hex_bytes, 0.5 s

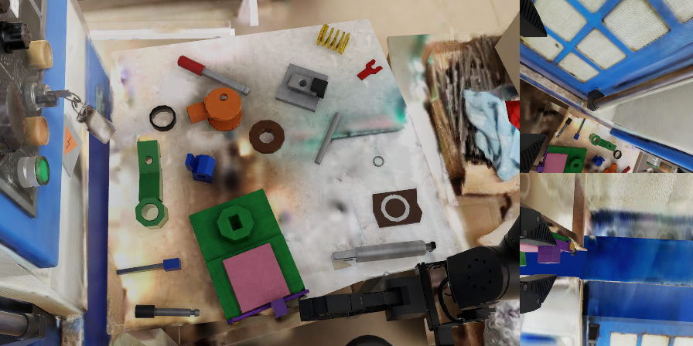R 72 988 164, -99 7 -10, -7 -100 -5, 36. L -209 511 -73, -32 84 44, 81 0 59, 108. Camera 1039, 0 93 37, 100 0 0

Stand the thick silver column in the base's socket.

8038067D9800800800A94800800800800800800000
